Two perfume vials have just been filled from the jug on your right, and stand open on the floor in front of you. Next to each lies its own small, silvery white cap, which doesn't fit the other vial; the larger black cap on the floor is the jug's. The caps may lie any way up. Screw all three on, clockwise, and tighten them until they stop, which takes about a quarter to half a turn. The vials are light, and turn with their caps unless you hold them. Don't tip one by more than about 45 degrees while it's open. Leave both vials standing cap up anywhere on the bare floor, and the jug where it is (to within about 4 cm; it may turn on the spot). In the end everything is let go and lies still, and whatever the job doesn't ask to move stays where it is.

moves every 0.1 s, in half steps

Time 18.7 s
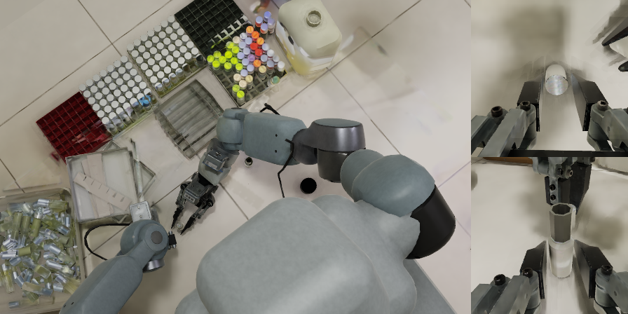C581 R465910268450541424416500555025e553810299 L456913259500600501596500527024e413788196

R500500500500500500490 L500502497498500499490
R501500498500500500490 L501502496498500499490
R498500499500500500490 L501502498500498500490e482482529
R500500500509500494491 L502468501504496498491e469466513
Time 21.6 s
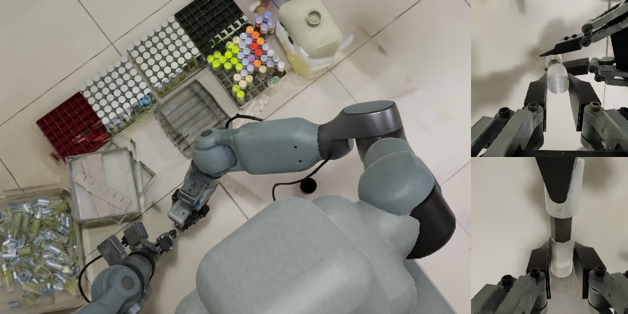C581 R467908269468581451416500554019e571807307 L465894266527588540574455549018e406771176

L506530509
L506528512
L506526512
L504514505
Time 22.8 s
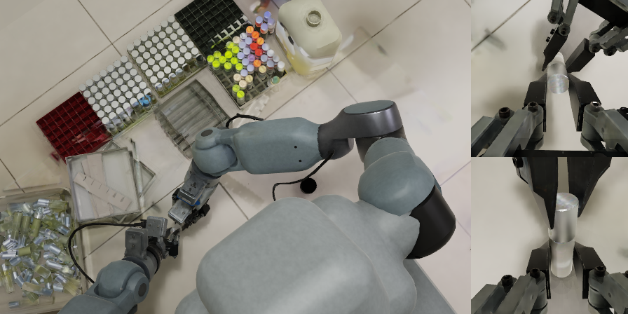C581 R467909270468582452416500555019e571807307 L467899269526588540596481478018e405773184

R498498496 L501502498522578538490
R498498496 L501502498522580538490
R498498496 L501502498521580537490
L500502500522580538490e489490526
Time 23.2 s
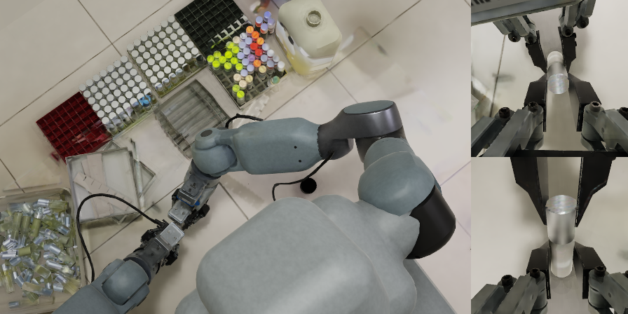C581 R467909269468582451416500554019e571807307 L467899268526588540572510431018e402770190

L502502501522580538490e492492526
L502500501524578536490
L502500501524578536490
L502500501524578536490
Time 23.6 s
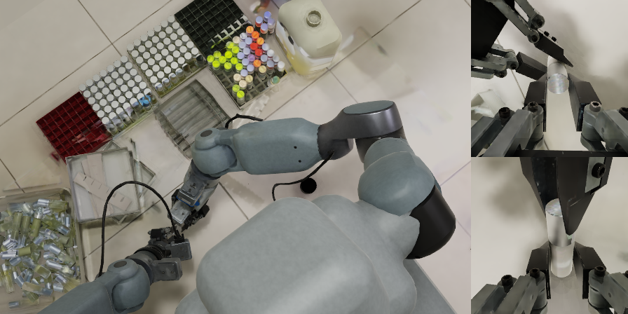C581 R467908269468581451416500554019e571807307 L466899268525588541506541409018e399767198

L502500501524580536490
L502500501522580538490
L502500501524580539490e493486541
L502500501525580537490e495488538
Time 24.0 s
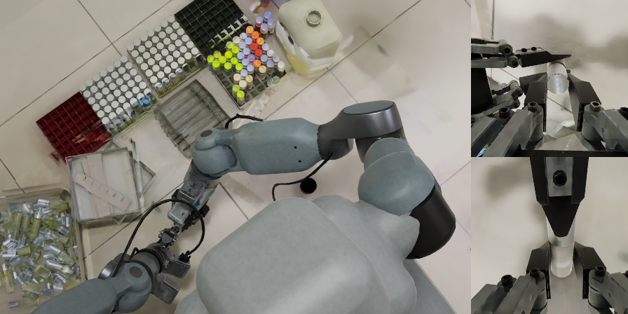C581 R467908269468581451416500554020e571807307 L466899268525588542442548434018e397763208

L502500501524580536490
R502502504 L499502502522580538490
R503504507 L498502499522580538490
R503504507 L498502499522580538490
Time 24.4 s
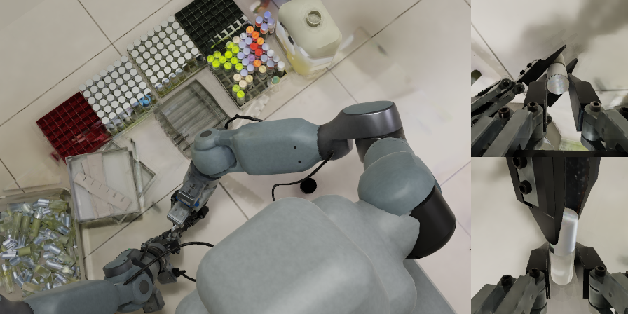C581 R466908268468581451416500554020e571807307 L467899269525587542406533489018e397759221

R503504507 L497502498522580538490e507484556
R504504508 L496502495520566531490e506488541
R504504508 L496504495514550525490
R504506508 L496504495505528513490
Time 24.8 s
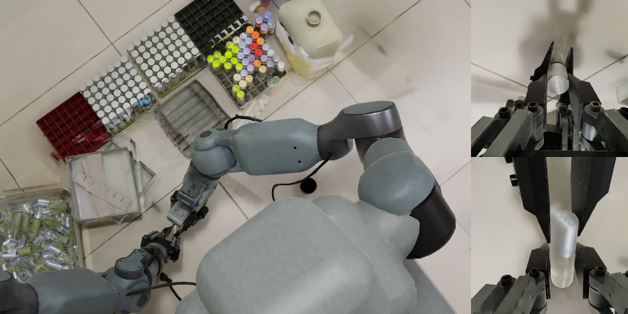C581 R466908268468581451416500554020e571807307 L467899269526587543407511534018e399757230

R505504506 L496504495500508503490
R504504505 L496504495
R504504505 L496504495
R504504505 L496504495
R504504505 L496504495
R504504505 L498502496
R502502504 L498502496
R502502504 L498502496
R502502504 L498502496
R502502504 L498502496
R502502504 L498502496
R502502504 L498502496
R502502504 L498502496
R502502504 L498502496
R502502504 L498502496
R502502504 L498502496
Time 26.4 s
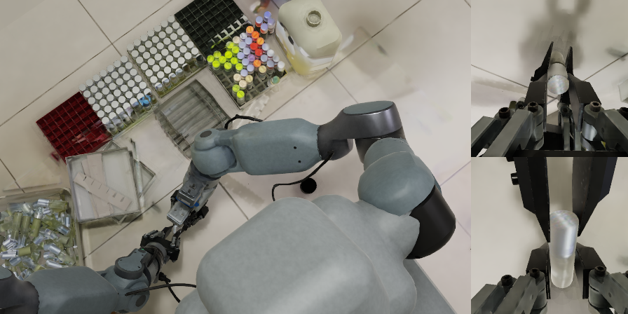C581 R466908268468581451416500554020e571807307 L467899269527586543408511537018e399756231

R502502504501502498490 L498502496499498502516
R502502504 L498502496499498502516
L496486492500500500515
R490492486 L498468499501500498506
